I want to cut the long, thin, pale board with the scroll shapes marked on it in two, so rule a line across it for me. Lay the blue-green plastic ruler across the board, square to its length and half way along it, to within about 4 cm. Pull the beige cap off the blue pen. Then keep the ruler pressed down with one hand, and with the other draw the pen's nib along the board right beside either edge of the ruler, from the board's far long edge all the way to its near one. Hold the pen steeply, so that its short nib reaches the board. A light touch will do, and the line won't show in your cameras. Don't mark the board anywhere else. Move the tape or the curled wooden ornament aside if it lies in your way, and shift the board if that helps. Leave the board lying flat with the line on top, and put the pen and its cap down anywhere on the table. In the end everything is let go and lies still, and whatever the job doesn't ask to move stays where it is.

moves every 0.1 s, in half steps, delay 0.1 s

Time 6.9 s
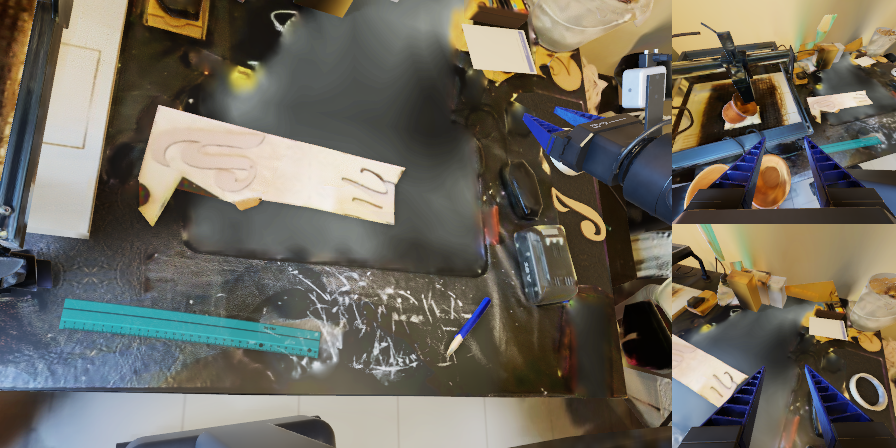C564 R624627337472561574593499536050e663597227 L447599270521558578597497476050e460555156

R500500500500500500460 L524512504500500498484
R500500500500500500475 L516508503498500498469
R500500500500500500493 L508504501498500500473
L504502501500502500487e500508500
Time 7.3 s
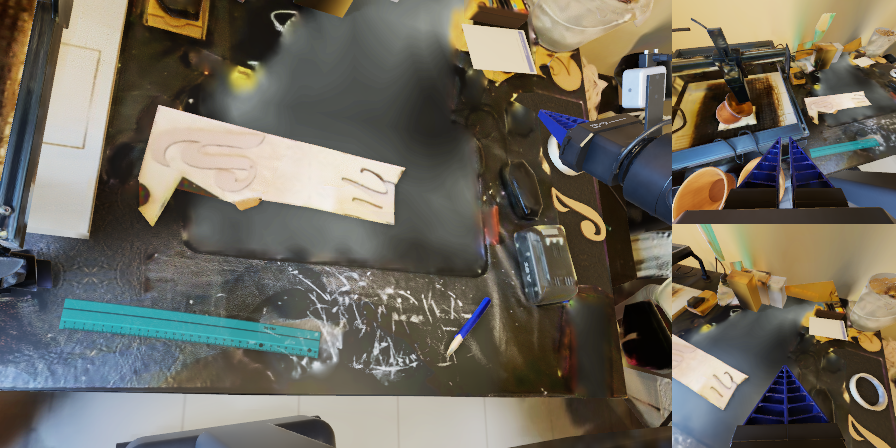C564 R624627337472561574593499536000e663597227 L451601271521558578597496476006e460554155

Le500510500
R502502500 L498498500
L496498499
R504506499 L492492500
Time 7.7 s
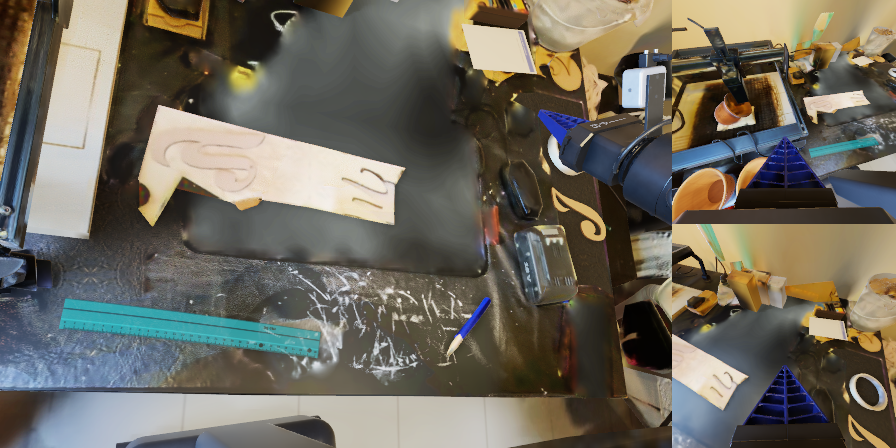C564 R624627338472561574593499536000e663597227 L452601271522558578597496475000e460555156

R506508499 L487486502
R509510498 L485482503
R509512498 L483480503
R508510500 L485484503
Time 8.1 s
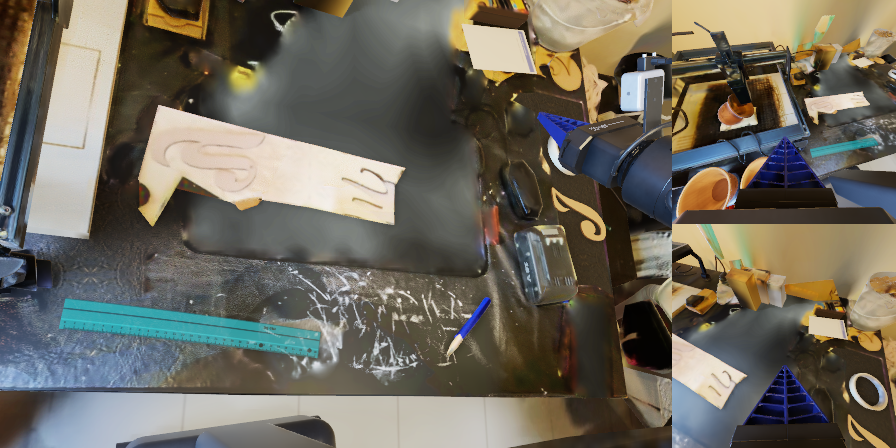C564 R625629337472561574593499536000e663597226 L449598271522558578597496475000e459554156

R508506500 L489488502
R504504499 L496492501
R504502501 L498496502
hold
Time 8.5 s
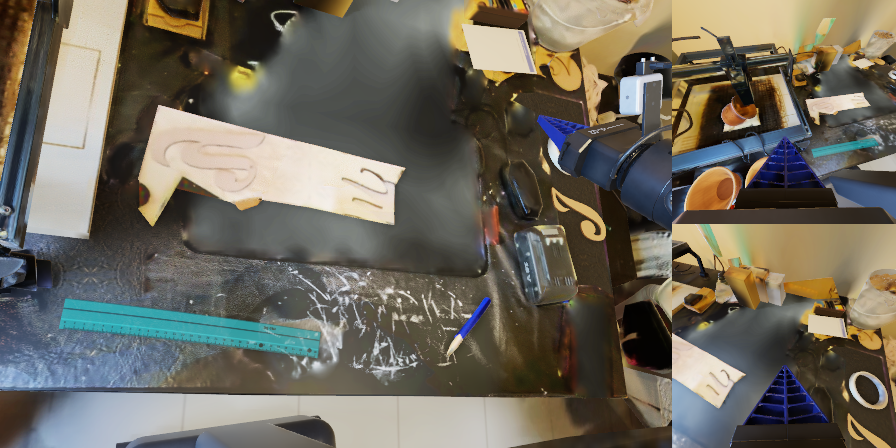C564 R625630337472561574593499536000e663597225 L447596271522558578597496476000e458554157

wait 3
R508508500498508491500 L506506509501504504500
R515518497497514485500 L510512520502508509500
R514542492491522472500 L525524537507516516500
R526562491485534459500 L533534551510520522500
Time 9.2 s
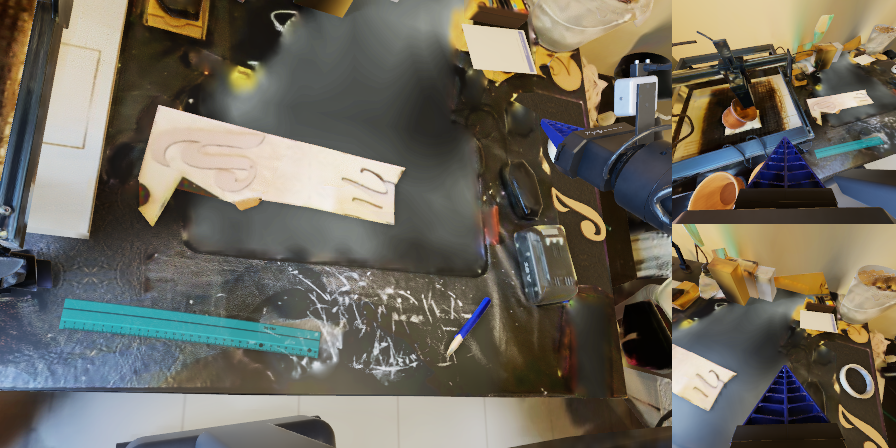C564 R630634337485565575596491527000e661599227 L448598274522558578596502472000e456554159

R520576490483534458500 L546544560512524525500
R520588492483534460500 L551550565513526527500
R516582493485526471500 L555552565512526525500
R505568493487516481500 L556554561512524523500e452508562
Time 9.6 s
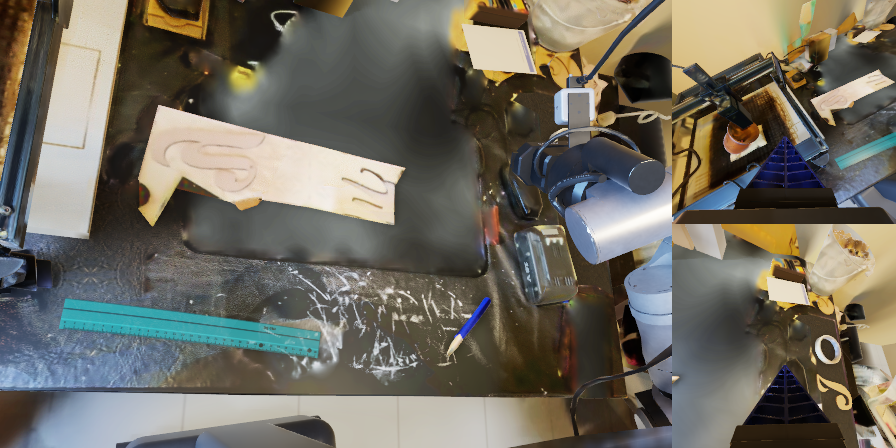C564 R637649335525571566593464504000e650607236 L456607287524556580587524457000e448556167

R505542497494508491534 L556556559514522523500e455510567
R496522497498500498534 L558554558514522521500
R496496501502498502524 L559554552513520519500
R492486499499500504505 L553556551513516519500
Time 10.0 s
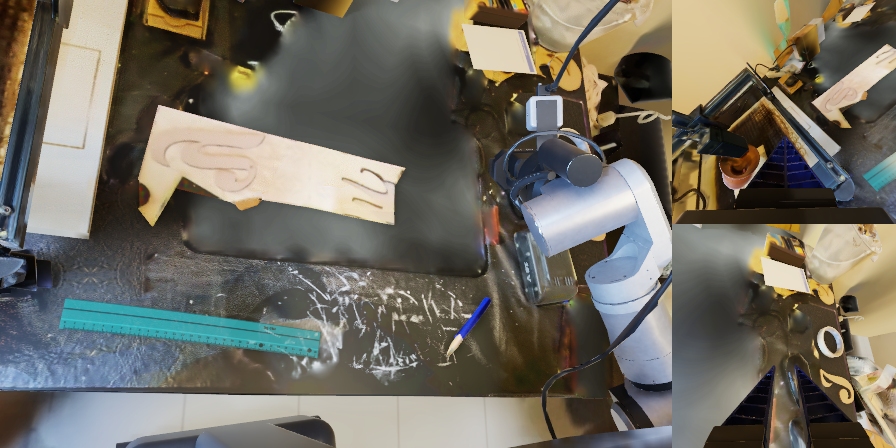C564 R637656335532572562591459501031e646610239 L466618300527552581573544448000e439560180

R477470506506496509505 L545550543510512512500
R455464512511492516505 L535544531507508507500
R430472513515488527510 L517534516503504505500
R409480517520484534508 L509524506
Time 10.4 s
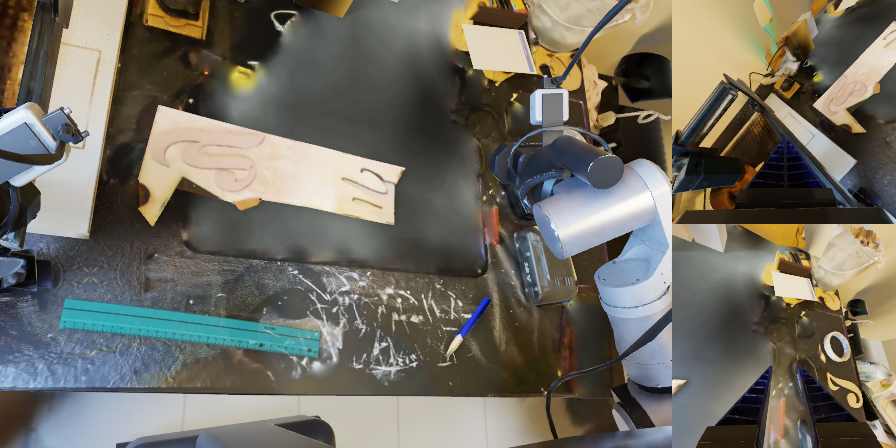C564 R630651336522571567595468504039e646610237 L474627308528549582564554446000e440576187

R400494514520484536511 L504512503
R398502513517486538507 L502504500
R396510511513486537506
R398516509512486535500
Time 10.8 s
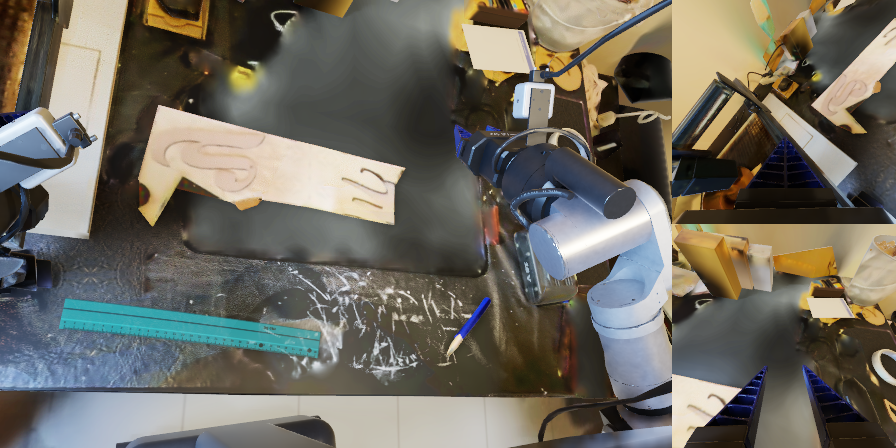C564 R608650340495563577599493512052e643613232 L474630308528549582564554446000e440579188

R411520506509488528500
R426522504508490524500
R451516501505492515500
R472514497500496508500
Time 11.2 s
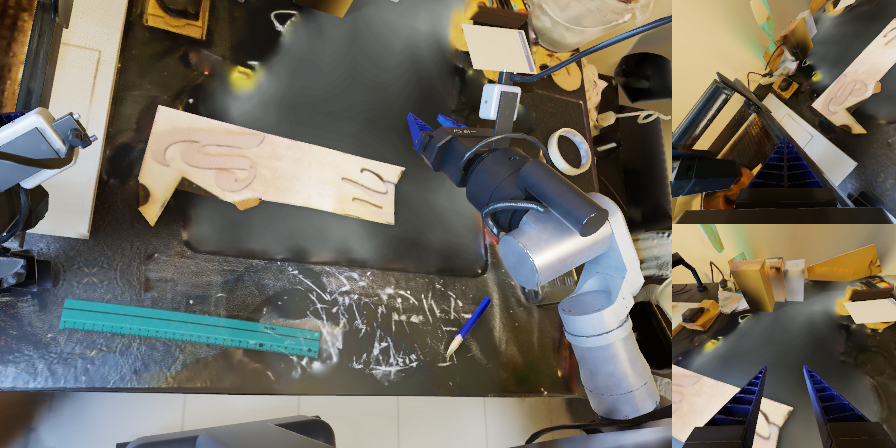C564 R591652342476554581597512521054e639615229 L475630308528549582564554446000e440579188

R486506497
R492504499
hold
hold
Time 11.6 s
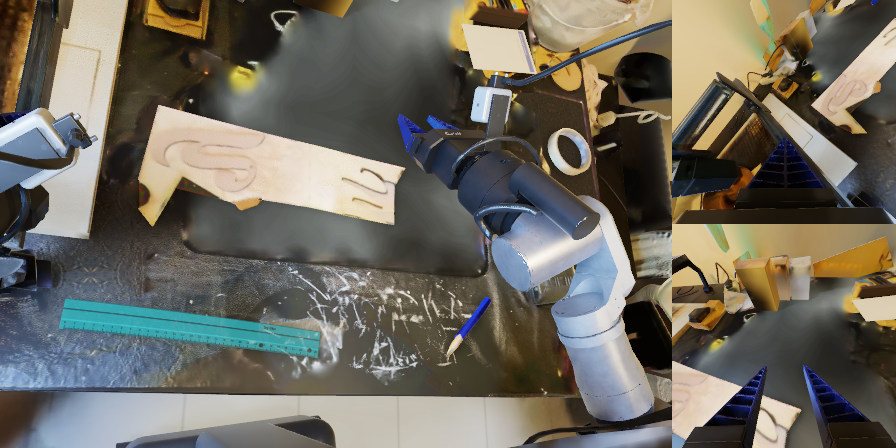C564 R589653342474553581597514522054e638616229 L475630308528549582564554446000e440579188

hold
hold
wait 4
R496502497 L515506507
R493504497 L530512512
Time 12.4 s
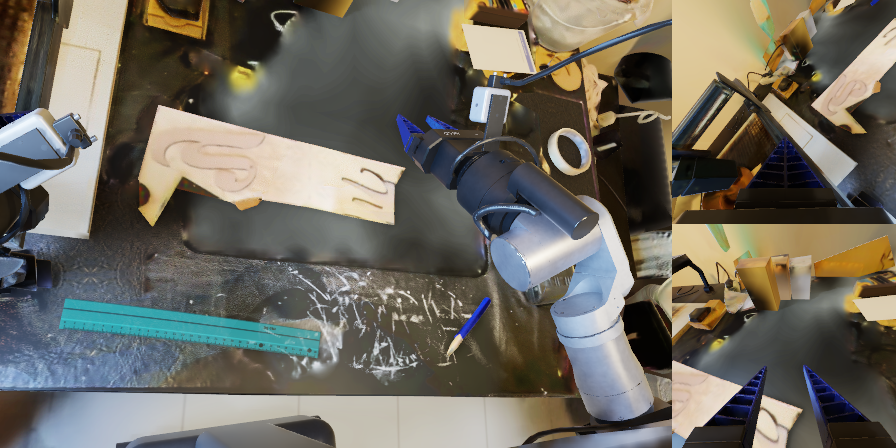C564 R588654342474553580597514522054e637616229 L475630308528549582564554446000e441581188

R483508491 L561522522
R478512488 L586530531
R472516485 L594530532
R470518484 L586528531
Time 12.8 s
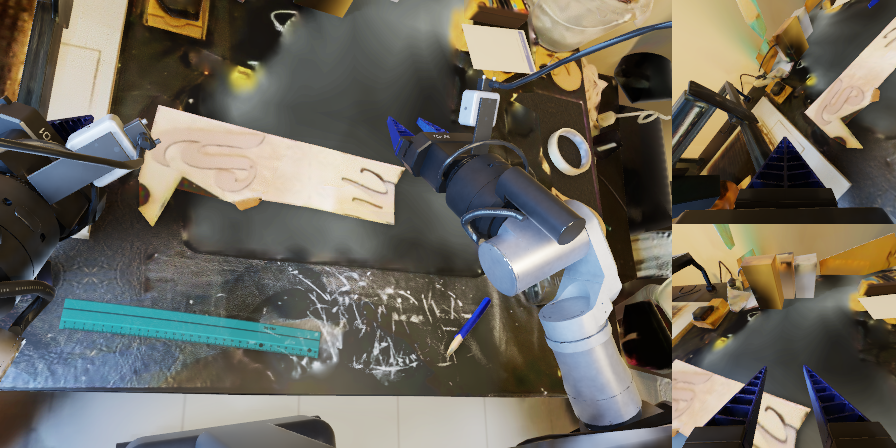C564 R584655341474553581597514522054e634617227 L487636313527550582564554446000e449596192

R469520482 L559526521
R469520482 L536522513
R473520483 L513516507
R475520483e493502495 L504512501
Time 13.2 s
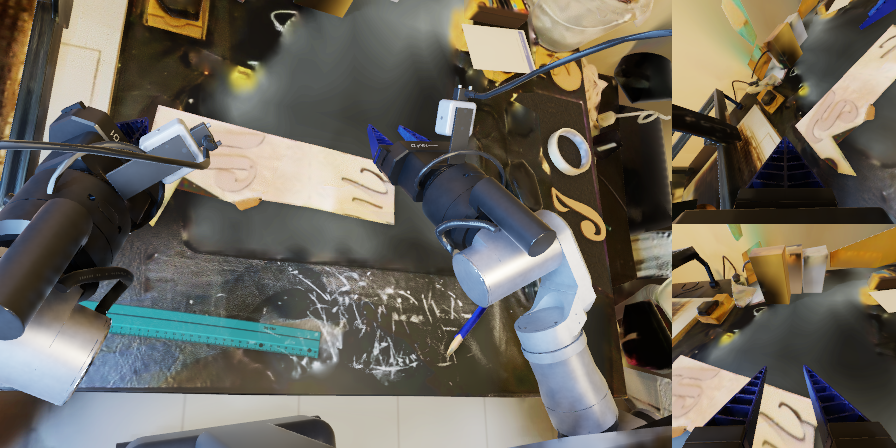C564 R578658338474553581597514522054e629619225 L498642317528549582564554446000e458606196

R482520486e504498499 L498506502
R490518490 L500506502
R501512494
R505512495
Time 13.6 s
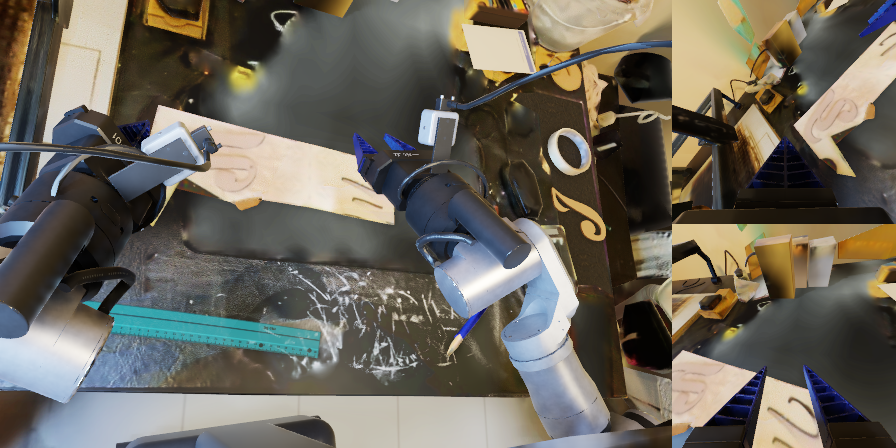C564 R574661335474553581596515522054e628619224 L498643317528549582564554446000e458607196

R507510495
R507508497e517496505
R504504499e515496507
hold
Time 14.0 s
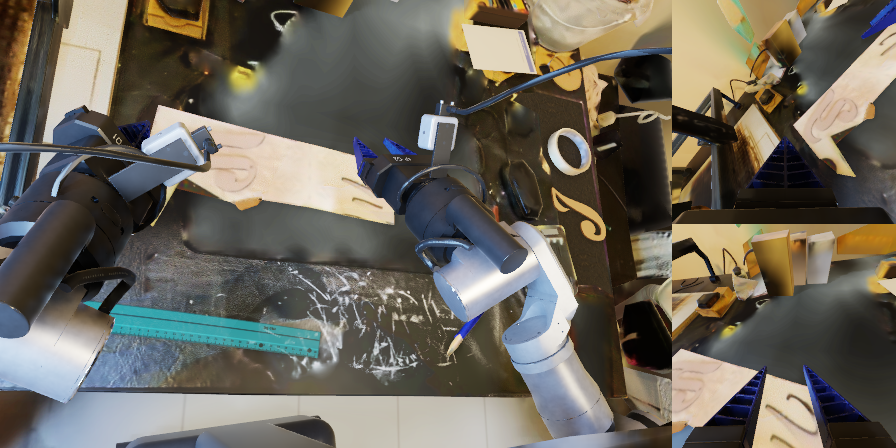C564 R575663335474553580597515521054e629619224 L498643317528549582564554446000e459607196

hold
hold
R516492499500502498500 L498498500502500502500
R531482500499506496500 L496498497
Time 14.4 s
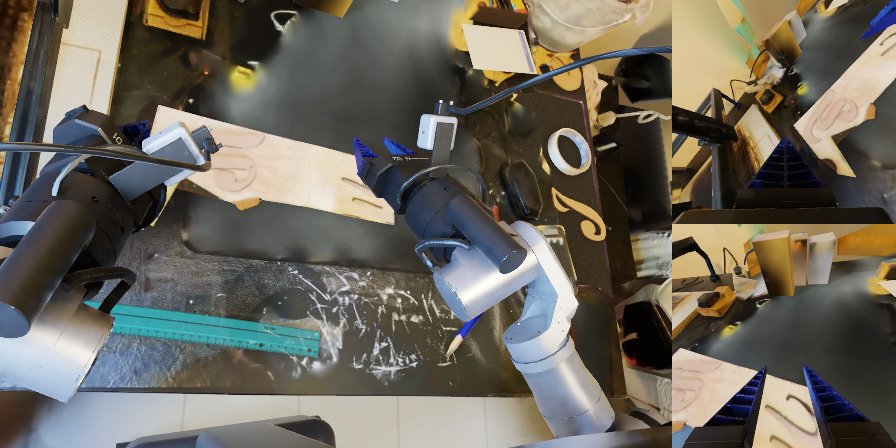C564 R575663335474553580597514522054e630619225 L498643317528549582564554446000e458607196

R560464503498512491508 L482496488498502512500
R580448505496516489508 L466492483497502524500
R599434506494520487511 L440494474499500538500
R607426506495520485508 L424502463497500550500
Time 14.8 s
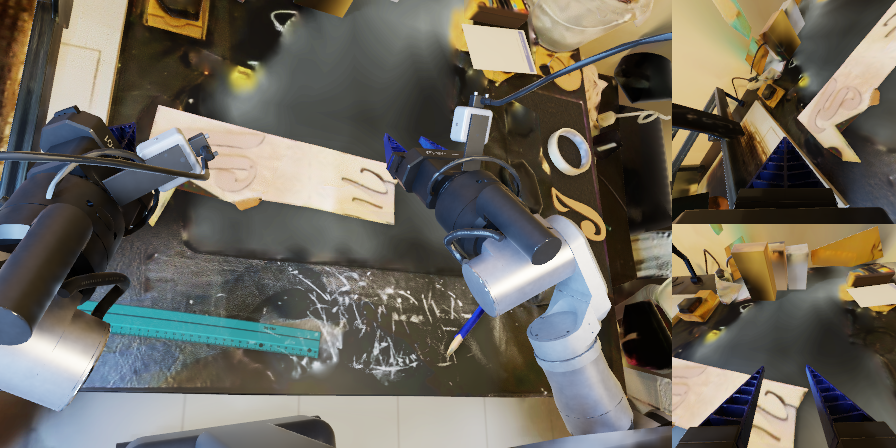C564 R589655335485558580599508512062e634617225 L493643314522553582556562445000e457605195

R602422509497518485506 L422516463495500550500
R596430510496518487500 L429526466495500546500
R571446509498514491500 L450534474496500532500
R552458506499510494500 L475538481497500518500
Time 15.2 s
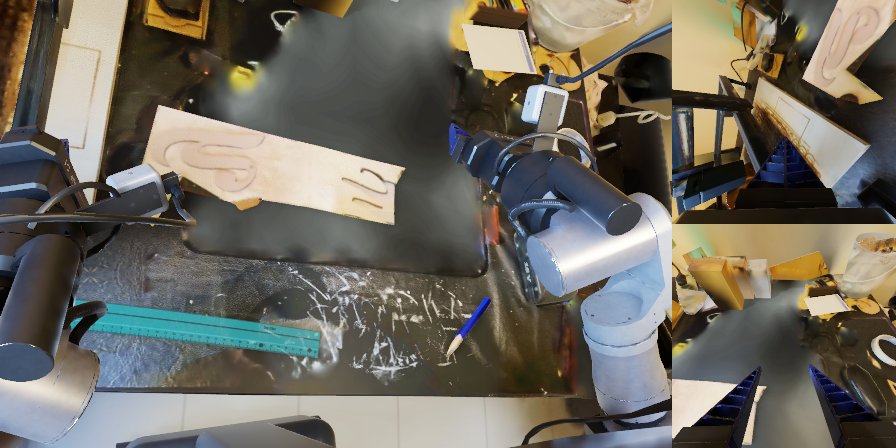C564 R609642336502562578600499499069e639615230 L478645308503559581532576443000e456602190

R526478503501504496500 L485544485494498511500
R507490503 L490550486493496507500
R500500500 L500500500500500500500
L500500500500500500500
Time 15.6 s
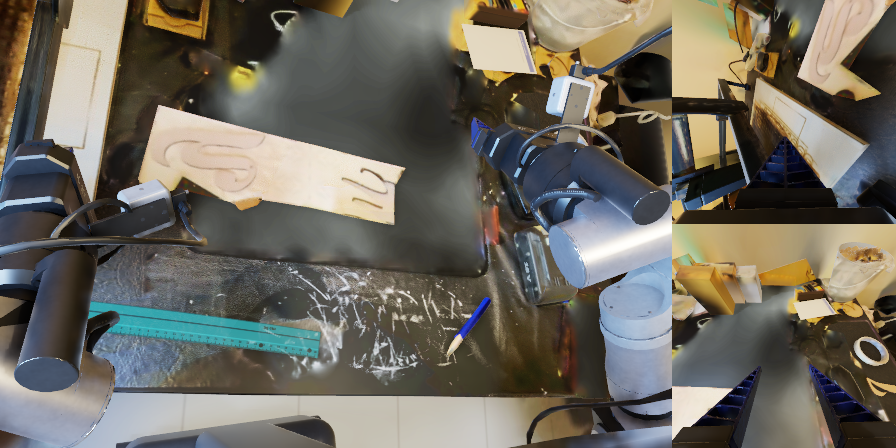C564 R614639336505562578600496496069e641614232 L479649308501558582527578444000e459604188

L493498503
L498506498
hold
hold
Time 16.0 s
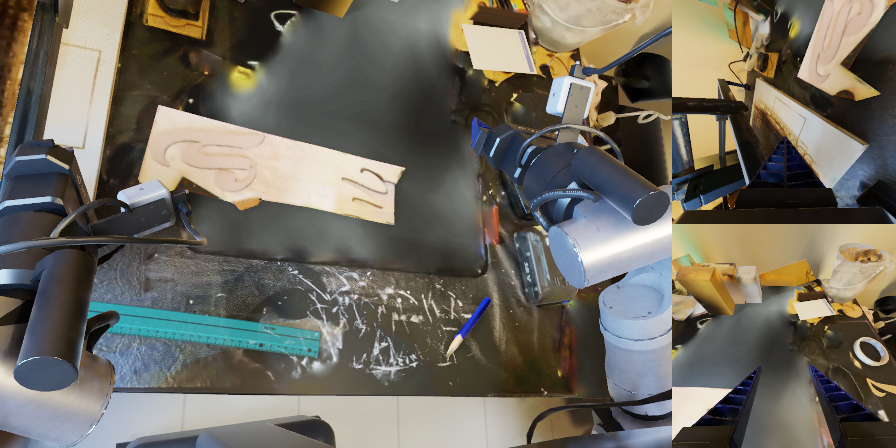C564 R614638336506562578600496496069e641614232 L479649308502558581527578444000e459604188

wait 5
R509502487497494506500 L506498501
R517506473494488511500 L516494501
R543510447486482518492 L539484507
R553516425481474525492 L559476511
R568520407475476526487 L573478504496514491514
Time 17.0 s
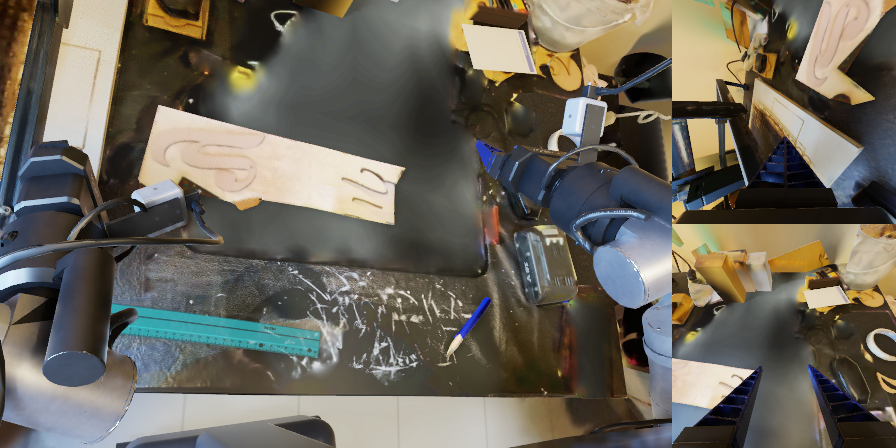C564 R616641327487568572599509510065e652607223 L483648308500559581527578443000e460606190

R569528395469480525491 L577486492490524488507
R558532389464492516487 L573496471478536486518
R542536384460502507490 L575510447467548480514
R514538383455514500486 L562512430458546486530
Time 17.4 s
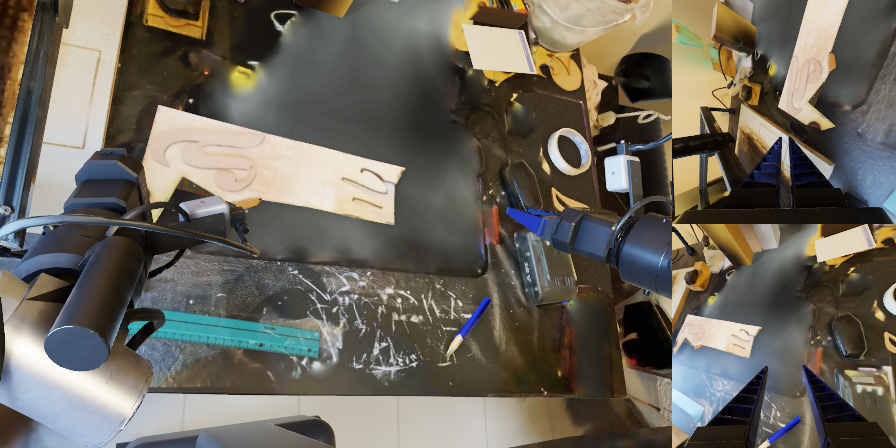C564 R626647304467579552595528517048e665590208 L500649302523569569521565427016e454603197

R499538386454526493490 L559520415451540493522
R474538391453538491492 L557522403446530504524
R462538397451546489500 L551524394444522514514
R447530415453550491500 L550516399452518519508e521522594
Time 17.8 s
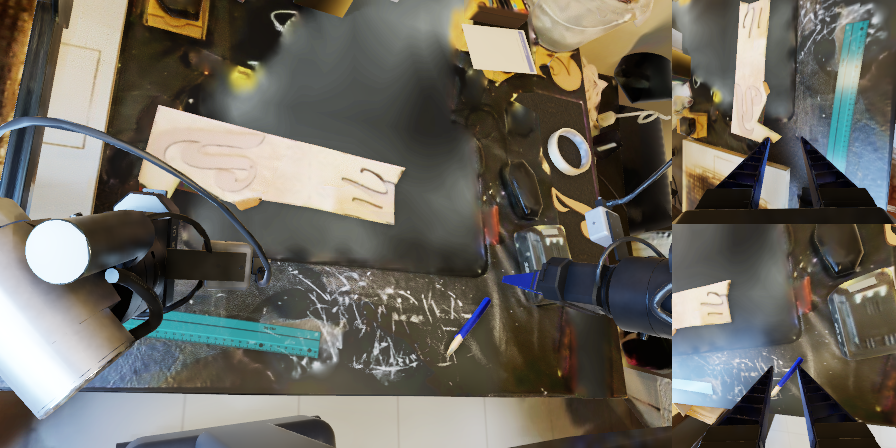C564 R626656280482595527595524482034e666589207 L511654282537588529502530405050e444593213

R443528424452556493500 L540514408457514522500
R448522443460548495500 L531508433470510517500
R456520455466542496500e488522555 L520506457481506513500
R471514472478528498500e506498542 L510504480491502506500
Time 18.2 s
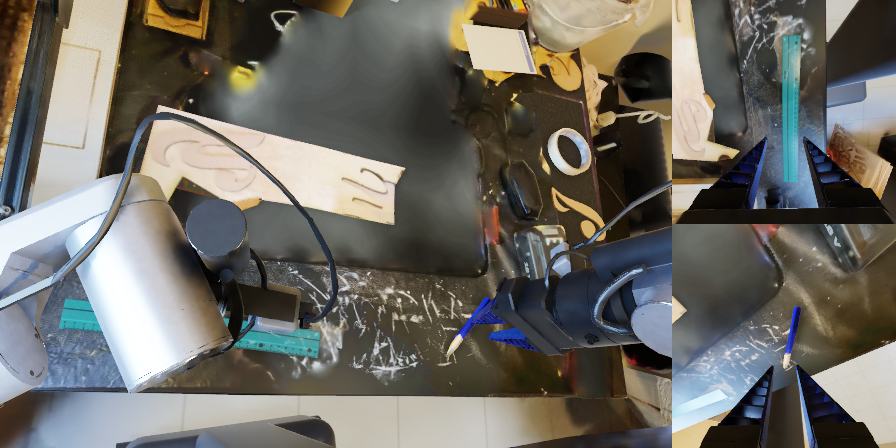C564 R616661265492600499580506441034e661598217 L517657264525597500492502400054e449598228

R487508483488514498500 L507500495e490478522
R493504493494506499500 Le484476517
Re504494509
Re507492507
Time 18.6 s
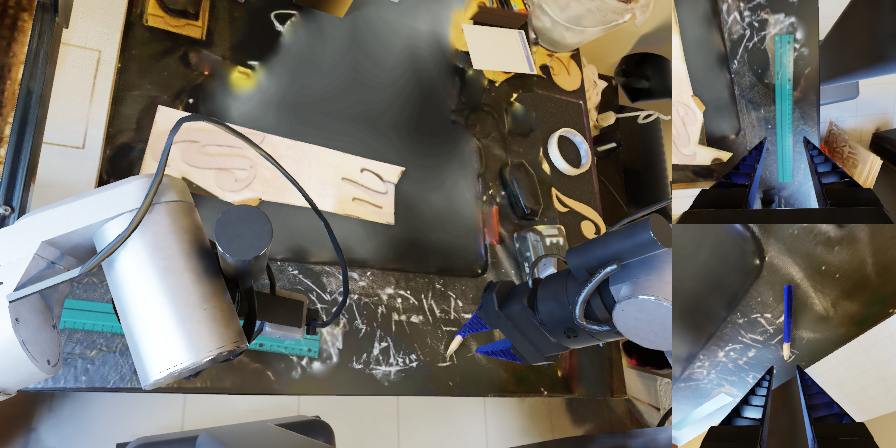C564 R613663261493599492574500433034e661599222 L518658263523597497492499400054e449597232

hold
hold
hold
hold
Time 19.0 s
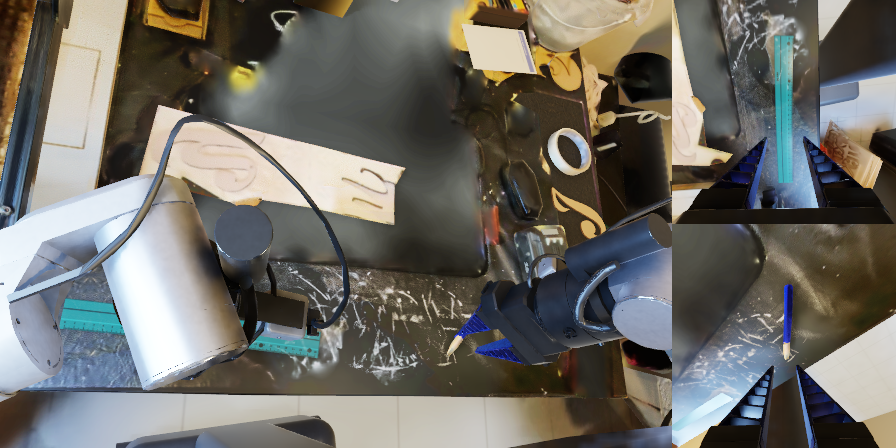C564 R613663261493599492574500433034e662598223 L518658263524597497491499400054e449597232

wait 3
R502510500500504500500 L502512500
R504522501500506500500 L502524500
R503518496e519476506 L502518498
R501514494e526468513 L503520496
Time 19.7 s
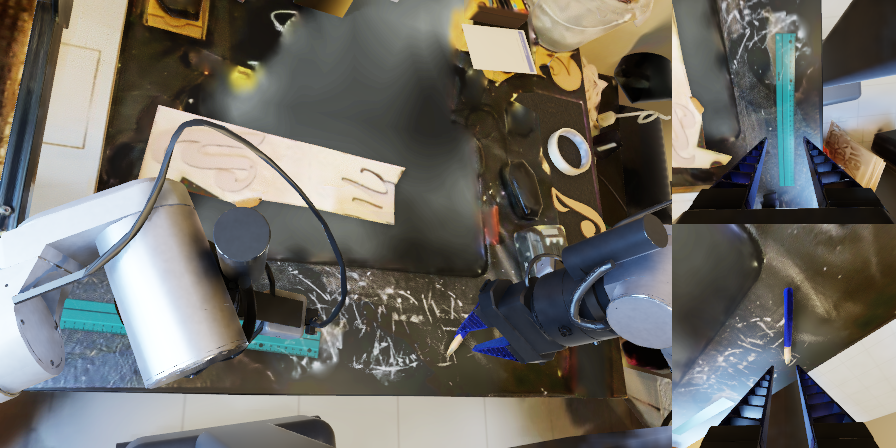C564 R613665262493599492573500431034e662598222 L519660263524597498491500400054e450597232

R506516499500502500500 L504526499e498498502
R504520499 L503530496e498498500
R505520497500504500500 L500530500
R501518494e507488503 L502526498
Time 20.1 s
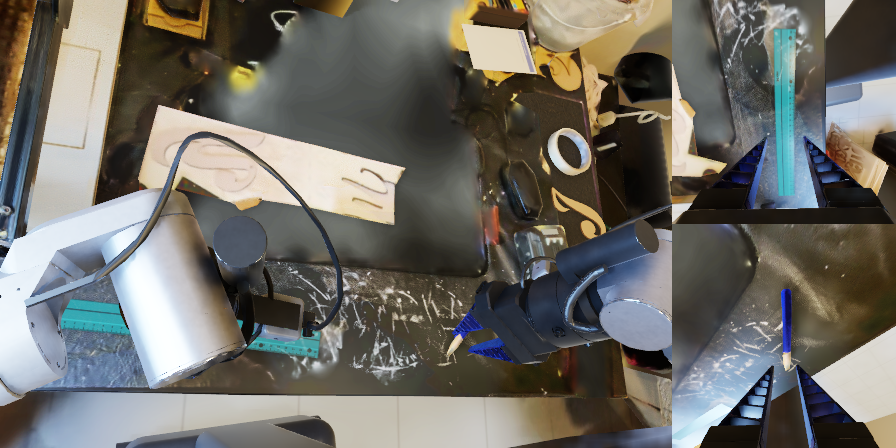C564 R614668262492599492571500430034e665594223 L519664263524597498491500400054e450597231

R501516494498504500500e511486508 L505526497
R505514497 L504528499
R502514500 L502530498
R502514500 L503526496
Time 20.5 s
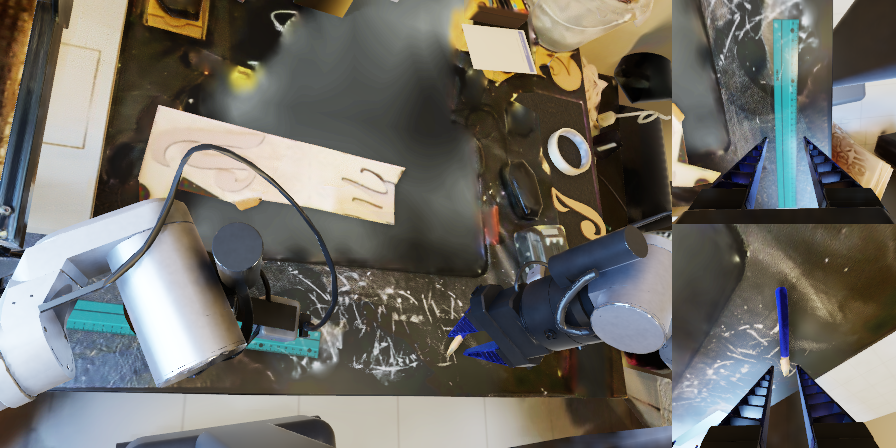C564 R614672261492599492570500428034e666593224 L520671263524597498491500400054e451599230

R498508500 L500516498
R498506500500500500467 L500514498
R500508500500500500467 L500516498
R500506500500500500482 L501514496500502500468
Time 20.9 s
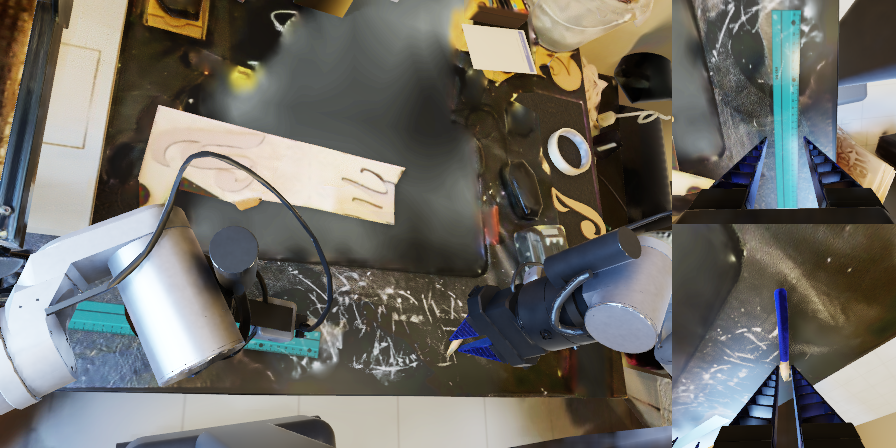C564 R614673261492599492570499428019e665593224 L520674263524597498492500400054e452600230

R500504500502500500490 L500510498500502500468
R500498500502502500490 L500506500500500500481
R500492500500502500490e507490507 L500504500500498500488
R500482500e510486510 L500496500500498500488
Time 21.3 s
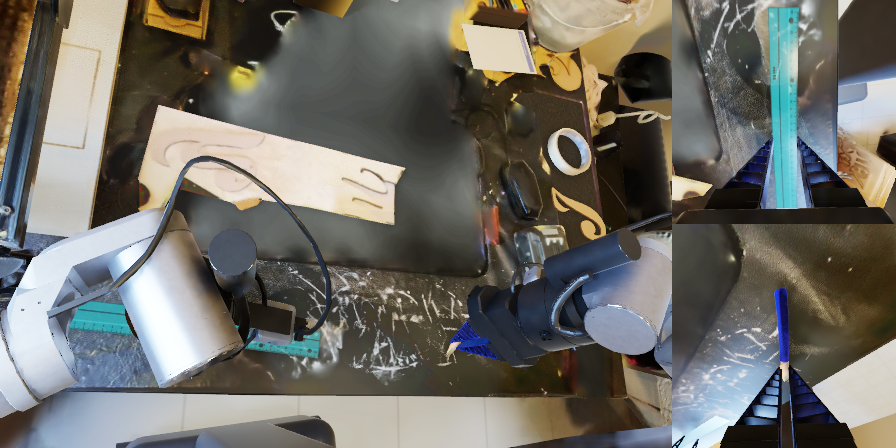C564 R614674261492599492569500428011e665593223 L520675263524597498490500400035e452600229

R500474502 L500488500500500500488
R500474502 L500476500
R501476504 L499470504
R499486504 L499478504
